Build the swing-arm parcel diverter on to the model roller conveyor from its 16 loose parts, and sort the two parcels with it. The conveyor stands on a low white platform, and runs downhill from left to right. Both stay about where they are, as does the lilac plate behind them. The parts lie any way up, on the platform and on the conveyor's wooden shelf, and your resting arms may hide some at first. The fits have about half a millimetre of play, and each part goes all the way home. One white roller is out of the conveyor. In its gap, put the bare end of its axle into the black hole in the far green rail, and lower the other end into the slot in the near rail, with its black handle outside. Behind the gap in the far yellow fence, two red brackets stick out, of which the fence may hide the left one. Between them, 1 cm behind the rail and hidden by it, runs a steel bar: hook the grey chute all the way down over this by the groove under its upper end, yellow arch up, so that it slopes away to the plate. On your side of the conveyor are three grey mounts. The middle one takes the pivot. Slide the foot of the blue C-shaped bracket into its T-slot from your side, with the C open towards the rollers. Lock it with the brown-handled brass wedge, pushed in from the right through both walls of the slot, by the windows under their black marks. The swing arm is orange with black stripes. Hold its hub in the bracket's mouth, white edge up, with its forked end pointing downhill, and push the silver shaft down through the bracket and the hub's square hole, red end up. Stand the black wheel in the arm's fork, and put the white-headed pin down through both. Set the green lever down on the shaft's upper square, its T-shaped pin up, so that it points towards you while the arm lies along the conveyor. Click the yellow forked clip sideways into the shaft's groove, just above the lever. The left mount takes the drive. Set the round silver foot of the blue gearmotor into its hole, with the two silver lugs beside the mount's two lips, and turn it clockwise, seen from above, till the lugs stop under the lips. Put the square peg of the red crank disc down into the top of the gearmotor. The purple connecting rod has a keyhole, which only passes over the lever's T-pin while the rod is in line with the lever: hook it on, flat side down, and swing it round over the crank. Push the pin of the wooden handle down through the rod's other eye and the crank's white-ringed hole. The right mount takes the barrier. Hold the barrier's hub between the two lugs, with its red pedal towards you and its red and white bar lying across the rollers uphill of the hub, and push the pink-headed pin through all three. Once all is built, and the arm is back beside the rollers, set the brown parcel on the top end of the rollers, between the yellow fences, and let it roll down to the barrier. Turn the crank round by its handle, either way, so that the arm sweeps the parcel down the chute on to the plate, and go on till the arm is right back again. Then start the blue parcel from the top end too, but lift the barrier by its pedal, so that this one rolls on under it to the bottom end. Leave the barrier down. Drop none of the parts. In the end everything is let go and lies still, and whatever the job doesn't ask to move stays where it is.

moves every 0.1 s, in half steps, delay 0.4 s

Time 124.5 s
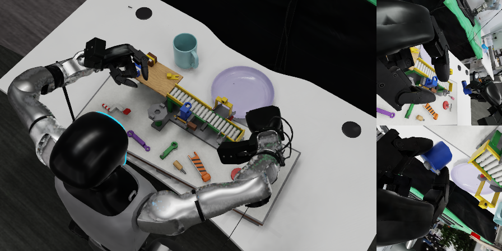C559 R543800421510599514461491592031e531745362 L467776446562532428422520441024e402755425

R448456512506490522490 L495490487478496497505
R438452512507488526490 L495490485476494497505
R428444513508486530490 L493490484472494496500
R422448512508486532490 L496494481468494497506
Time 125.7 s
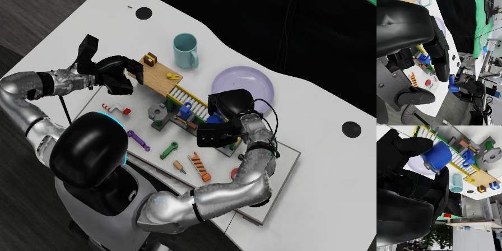C559 R513783423462592510452471583031e530740361 L465770438570492429429492430025e397750421

R438482512509482547490 L519532467454500496507e500540500
R459480512511484547490 L521538468454502496508e504550501
R471478512511482547490 L525534468457504493507
R485476511509490533490 L532532472459504489508
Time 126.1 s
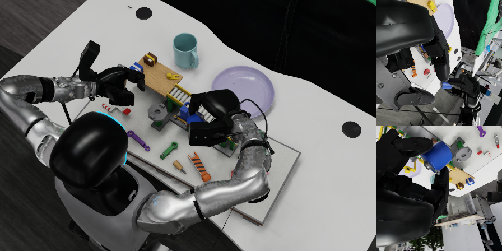C559 R503783423446584505451464579031e530743364 L467772435571478433430480432027e396752420

R496470511511496517490 L530544474457504493507
R500474508509502508490 L532552476454506494507
R500480508507502506490 L532554476454508494507e525578487
R499480506507502506490 L534546483457508491506
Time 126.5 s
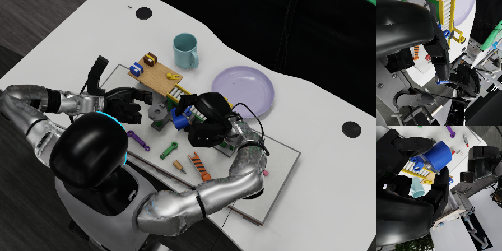C559 R495785423425566497454450573031e529751369 L472779429568454443427464442030e399762421

R499480506507502506490 L533534491464508488506
R499486506505500503490 L522522494475506491505
R497490504 L517518495475508493505
R500494502 L519514496473508490505
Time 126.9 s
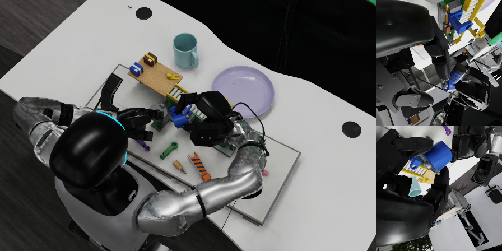C559 R495783424424565498454449573031e529753370 L479788426564437457424452457032e404774421

L521512496471508490505
L514504501477506491505
L510496502481506492505
L508492502484508490505
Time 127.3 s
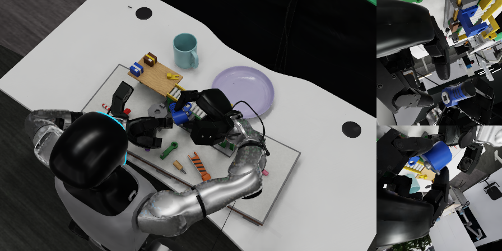C559 R495782424423564500455446572031e529753370 L484791426558426466419451467033e409782418

L508492500484508490505
L508492500483508492505
L507492497487506493500
L503496495493504496500
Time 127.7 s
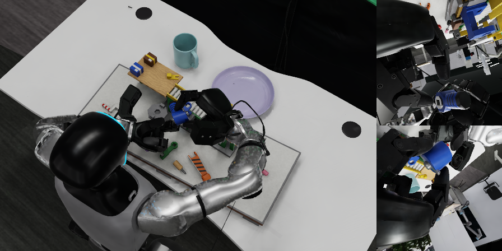C559 R495781424423564500455446571031e529752370 L486791427554420473416452475033e413786416

L500500492
L500500490
L500500490
L500500490
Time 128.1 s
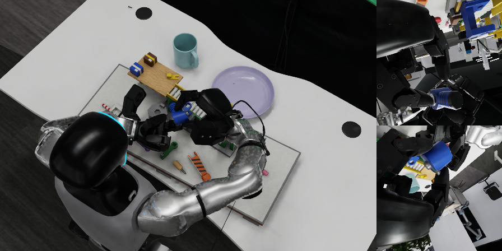C559 R495781424423564500455446571031e529752370 L487790429551417478414453480033e415788416

L500500490
L500500492
L501500496
hold
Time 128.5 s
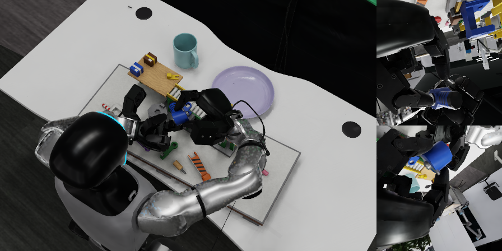C559 R495781424423564500455446571031e529752370 L487790428551416479414453481033e415788415

hold
hold
L500492508
L503484517498498500500
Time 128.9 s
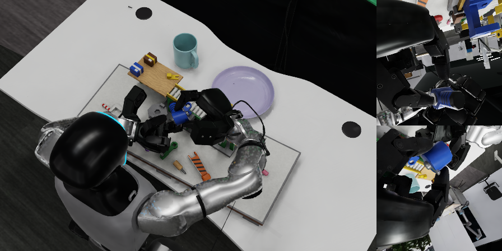C559 R495781424423564500455446571031e529752370 L487790428550416479414453482033e415789415

L504478521
L506478520
L505482513
L506482509
L507480506e509514488
L508482502e510516484
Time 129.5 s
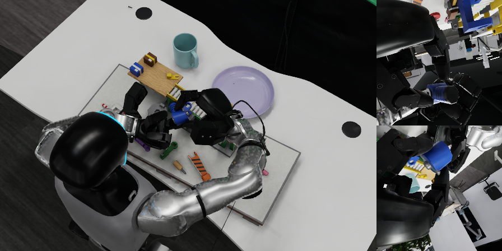C559 R495781424423564500455446571031e529752370 L488787430550416480414453482033e416789415

L504488501500500500493
L500494502500498500493
hold
hold
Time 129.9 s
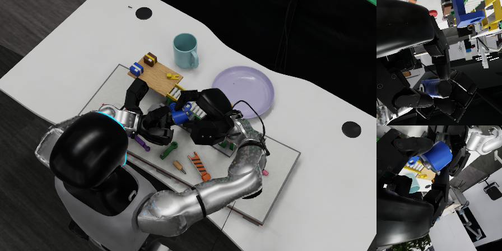C559 R495781424423564500455446571031e529752370 L489785431550416480414453482033e417790414

hold
hold
hold
L500500500500500500471
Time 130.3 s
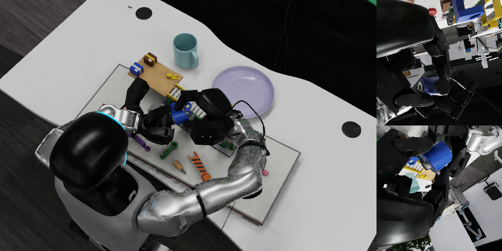C559 R495781424423564500455446571031e529752370 L490784431550416480414453481031e418791412

L500500500500500500471
L500500500500500500481
L500500500500500500481
L500500500500500500481
hold
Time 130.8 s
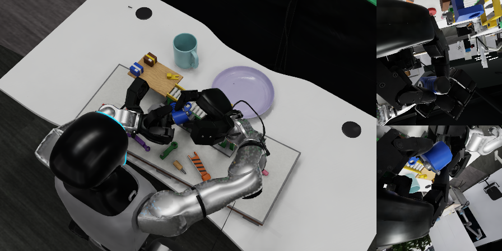C559 R495781424423564500455446572031e529752370 L490784431550416480414453481022e418792412

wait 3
R500500500500500502519
R500500500500500502519
R500500500500500500516
R500504500498500500511
R500506500498500500508
R498504500498500500507
R500504500500502500506
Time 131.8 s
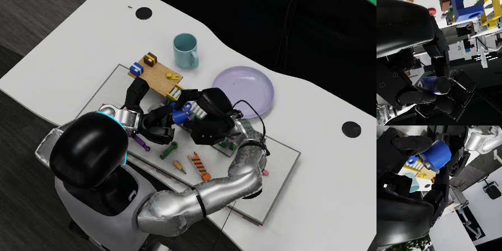C559 R495781424423563500455446571037e529752370 L490784431550416480414453481022e418792412

R500502500500502500505
R500502498500500500505
R502496492500500500505
R503492486
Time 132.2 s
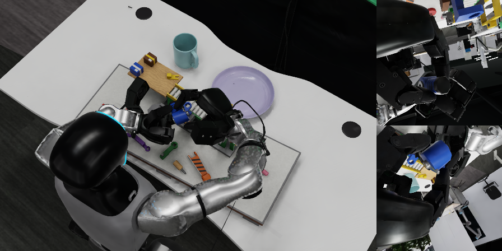C559 R495781424423563500456446572041e529753370 L490784431550416480414453481022e418792412

R506482473
R507474465
R506480473
R499494487
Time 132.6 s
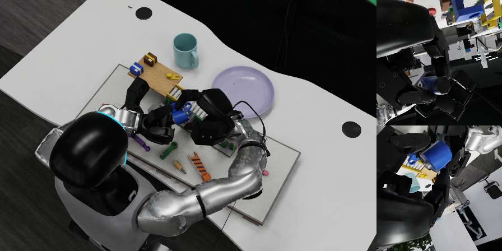C559 R495781424423563500456446572041e529752369 L490784431550416480414453481022e418792412

R495500497
hold
hold
hold
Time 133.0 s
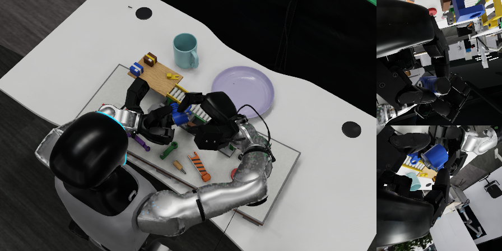C559 R497777419422563501456446572041e531748364 L490784431550416480414453481022e418791412

hold
R499494506509510494500
R499488512520520490500
R498502518525522487500
R497516524525520489500
R497524522520516492496 Le512514482
R499530516516512493500 Le515518479
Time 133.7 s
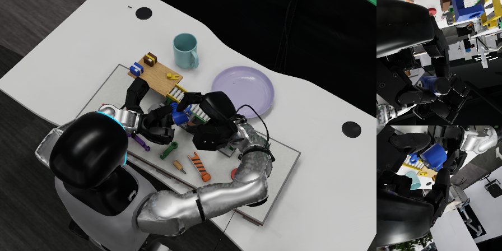C559 R497776420425565508458443571041e531748364 L490784431550416480414453481022e418792412

R499532512511508496493
R500532510509506496495
R500534508507506495492
R505536507507508495494 Le518514483
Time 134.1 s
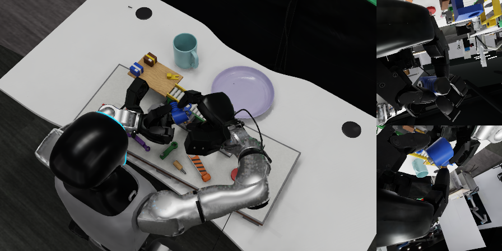C559 R497780423430568524463437568041e532748363 L490784431549415481413454481022e419792411

R503540505505508495492 Le518514481
R505542505505506495494 L498496502
R504548503502506492493 L498494502
R508554502500506490494 L500492498
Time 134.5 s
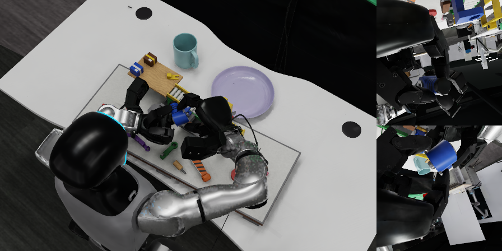C559 R496784425432566531464433565035e531751364 L490785431551416480414452481022e420794410

R508560500499508487493 L501488496497504493490
R508568500497508487490 L501486494499504494490e519510488
R509574498495512485490 L502484492499504494490e521510486
R511582496496514481490 L500484490500506492490
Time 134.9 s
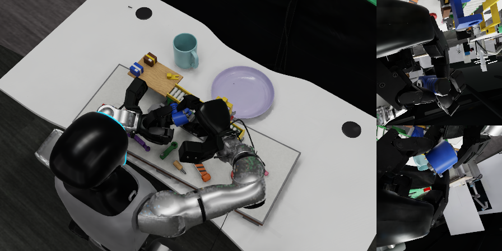C559 R496786427431561538468427560033e531755366 L489786432554418481416450479022e421795408

R509576494490510480490 L501482488515508499490
R512568490484508480490 L503478486529510506490
R515564489479506481490 L505476487539510510490
R515562489479506483490 L507476487543508511490
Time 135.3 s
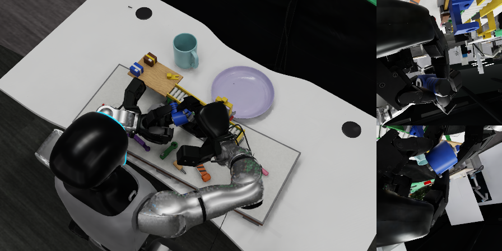C559 R495789428432556547473421555032e530758367 L489788433557419483418447477022e422796407

R517562489479506483490 L504476489543508511490
R517562489479506483490 L504478491543506511490
R517562489481506484490 L503478495543506509490
R517560489481506484490 L503478496543504507490
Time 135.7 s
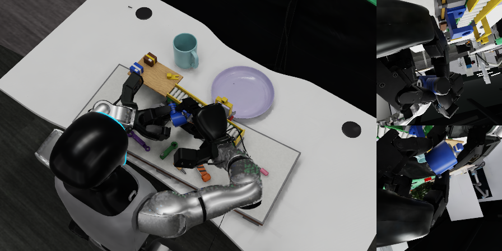C559 R494790428433556549472420553032e530759367 L489788433565431468424443469022e420794409

R517558489481506482490 L502478498544502505490
R519556490481506484504 L502478502544500503490
R519556490481506484500 L501478504547500502490
R518554492481506484500 L500478508549500502490
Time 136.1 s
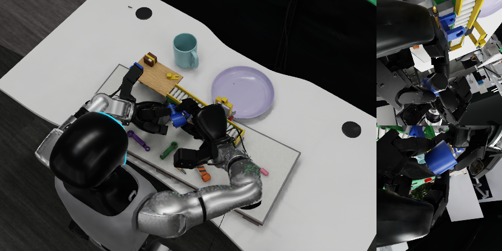C559 R494790428433556548472420554032e530759367 L488788432571451450430442457022e418792412

R518554492483506484500 L499478512549500500490
R520552492483508484500 L499478516549498498490
R522552492485508485500 L498480518552496497490
R522552492483508484500 L498480520554496497490
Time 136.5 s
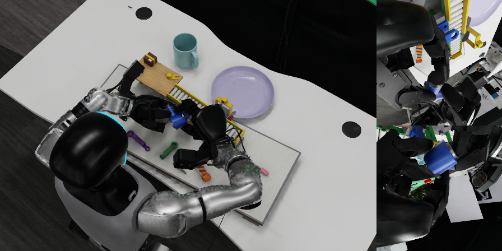C559 R494791428433557547471421554032e530759367 L488789431573469439433447447022e416790414

R524550493484508487500 L497480524554496495490
R526550493484510487500 L497482526556494495490
R526548491484510487500 L496482528557494494490
R526548491484510487500 L496480530559494494490
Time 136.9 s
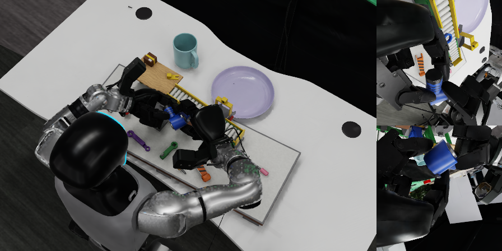C559 R493791428433558546470422554032e529760367 L487789430571492430433460437023e414787416

R526548491484510487500 L493482531559496492490
R526548491485510485500 L493482533561496492490
R528548492485510485500 L493482535561496492490
R528548492485510485500 L492484537561494490490
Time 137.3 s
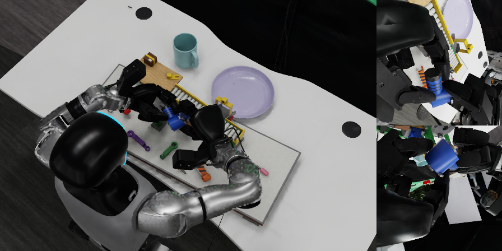C559 R493792428433558546470422554031e529760368 L486790430568513428432475431024e412785417

R528546492484510487500 L492484539564494489490
R530546492484510487500 L489484541564496489490
R528544492484510487500 L492484539549492490490
R530544494486510487500 L495482536531490490490
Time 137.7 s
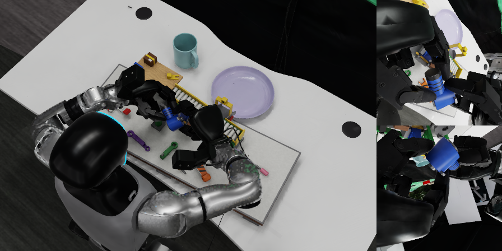C559 R493792428433558546469422554031e529760367 L485790430564532430428493431024e409783418

R516530491489506494500 L496490540519484496490
R516528493491506492500 L496490540515482495490
R516528493491506492500 L496490540515482495490e499504496
R516526493491506492500 L496490540516482493490
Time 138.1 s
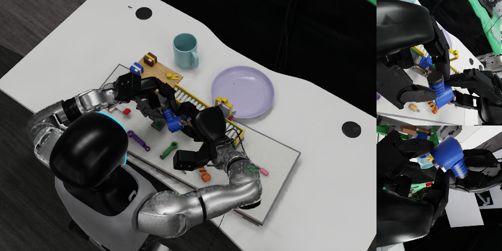C559 R494794427436562545468425557028e529760367 L484790430561544434423510436022e408782418

R514526493491504494500 L494490538513484495490
R514526493491504494500 L494490538513484497490
R514526493491504494500 L494490538513484497490
R514526493491504494500 L494490538513484497490
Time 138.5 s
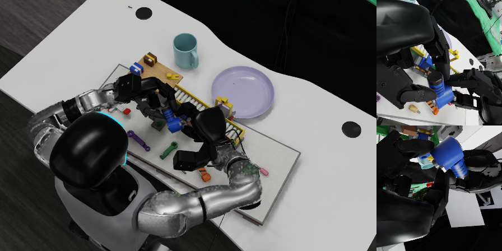C559 R495795428436562546468425557028e529760367 L484790430561544434424511436022e408782418

R514526493491504494500 L495490536513484497490
R514526493491504494500 L495490536513484497490
R514526491491504494500 L495490536513484497490
R514526493491504494500 L495490536513484497490
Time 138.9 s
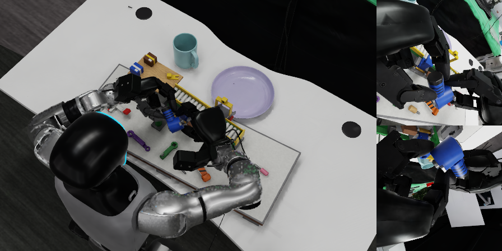C559 R495795428436562546468424557028e529760367 L484790430561544434424511436022e408783417

R514526493491504494500 L495490536513484497490
R514526491491504494500 L495490536513484497490
R514526491491504494500 L494490538513484497490
R514526493491504494500 L492494539528488496490
R514526493491504494500 L487496542544490495490
R514528491489504492500 L485498544556494495490
R516528491489506492500 L485500544558494496490
R514528491489504494500 L484502546556494495490
R514528491489504494500 L484502548556494495490
R496512491 L484506537552500497490
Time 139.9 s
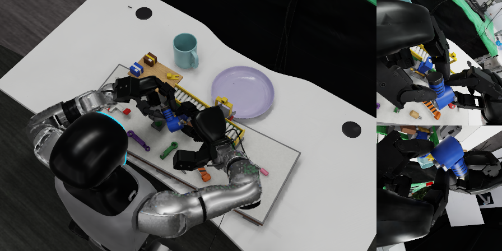C559 R495794428436562546468424557027e529760367 L484790431560553439422522442022e407782417

R490490500504496503500 L484514527549504500490
R491488502505498503500 L485518523547506500490
R500500500500500500500 L500500500500500500490
R500500500 L500500500500500500490
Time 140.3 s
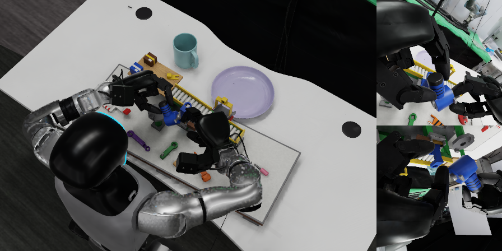C559 R498800426441568544467430564025e530761366 L482789435561567457421542454023e406780418

hold
L495508513506496499490
L495508515504494501490
L495508515502492500490
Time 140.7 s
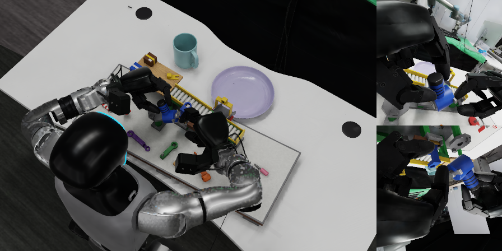C559 R497800426440567543467430563025e530761366 L482789434559571460419547464023e405780418

L495508515502492500490
L495508515502492500490
L495508513502492502490
L496506509
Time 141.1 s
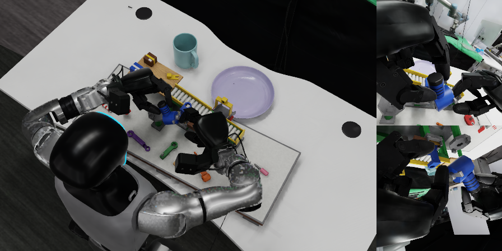C559 R497800426440568543466430563025e530761366 L482789434558571461419548467023e405780418

L497504505
hold
hold
hold
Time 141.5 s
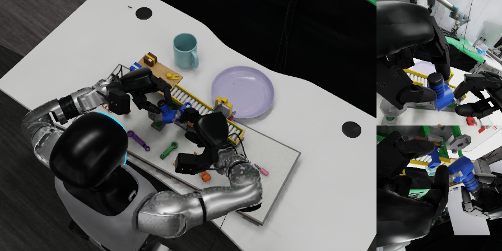C559 R497800426441568543466430563025e530761366 L481790436559572463420548465023e405780418

hold
L485504513502496500490
L470510528504492503490
L465512531509480508490
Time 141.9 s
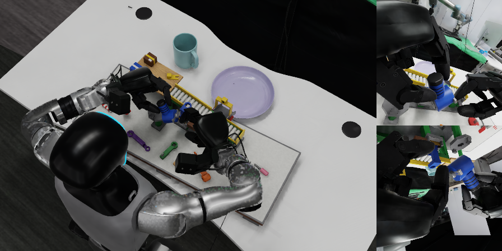C559 R497800426441568543466430563025e530761366 L481790436559572464420548464023e405779418

L470508528512470513490
L474506525511464515490
L476504528511462515490
L471508529509458514490
L469508530509458514490
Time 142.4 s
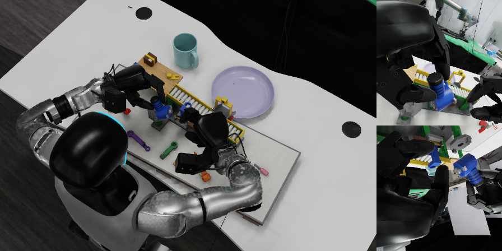C559 R497800426441568543466430563025e530761366 L476792440559575471421546459022e402778417

L469510532507458514490
L466510534507458514490
L464512533505456513490
L465514531503456513490
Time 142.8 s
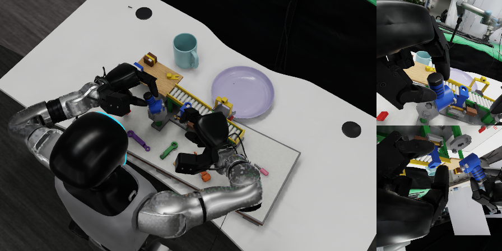C559 R497800426441568543466430563025e530761366 L470794445556582491430541441022e398777414

L465514531501454513490
L463516531501456513490
L462514533501456513490
L462516533499456512490
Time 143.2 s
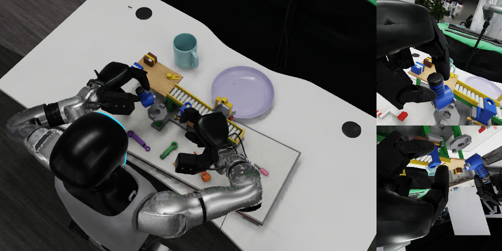C559 R497800426441568543466430563025e530761366 L465796451550587507444538426022e398777414

L462516533499456512490
L462518533498456512490
L460520533497454514490
L460520533495454513490
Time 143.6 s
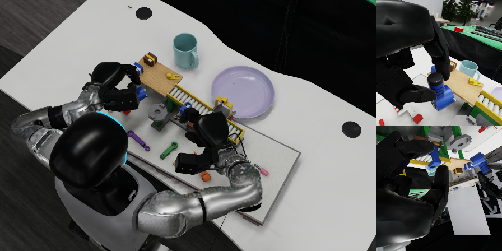C559 R497800426441568543466430563025e530761366 L459798456541590518464534413022e401779414

L461520531495454513490
L461522529495454513490
L464522527495454513490
L466522528495454513490
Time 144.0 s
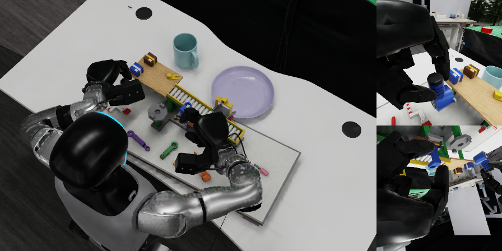C559 R497800426441568543466430563025e530761366 L454801461530592524486529405022e406782416

L468514528497454516490e576544481
L463508529502454521490
L466514528502458521490
L473520523498462518490
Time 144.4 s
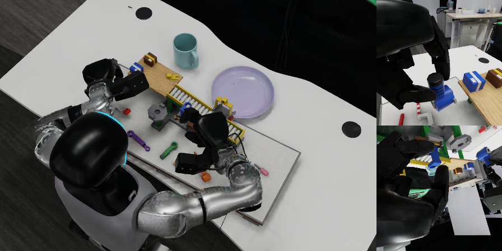C559 R497800426441568543466430563025e530761366 L449807466521595522510520403022e415786417

L483516515499476514490
L487514512502488511490
L496514509505498507490e523516478
L503516505e526518475
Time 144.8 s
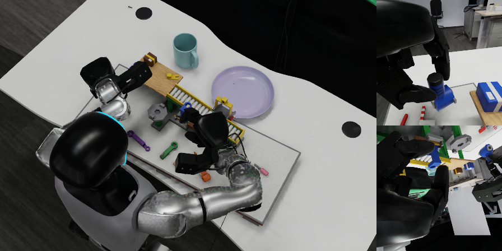C559 R497800426441568543466430563025e530761366 L444810470507597523531520407022e425791415

L499512506505504507490
L498504510507504508490
L505506507505506505490
L509512504503506505490
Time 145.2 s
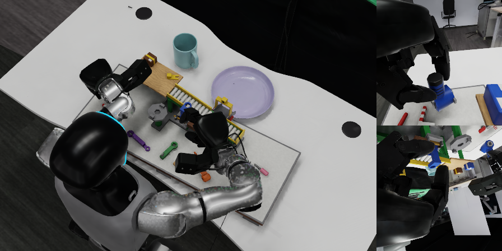C559 R497800426441568543466430563025e530761366 L442815471503598521540518410022e430792413

L512508502501506504490
L512502501501506504490
L514496501504506503490e512502492
L516494503504508503490e512504492
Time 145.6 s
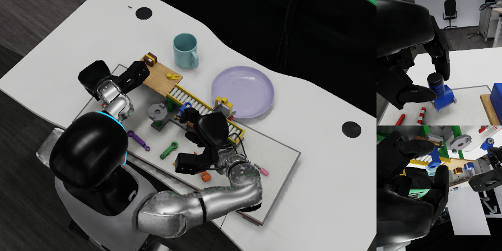C559 R497800426441568543466430563025e530761366 L440817472501597523540521411022e432794410

L512492502505508505490
L510490502505506507490
L512494501503506505490
L510496500
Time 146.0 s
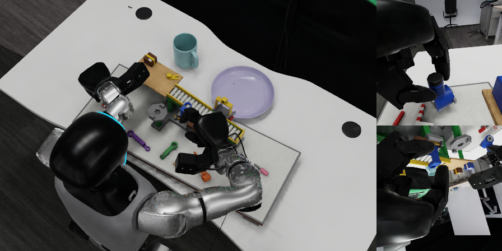C559 R497800426441568543466430563025e530761366 L440818472502598522541519411022e433794409

L508496502
L504498501
hold
hold
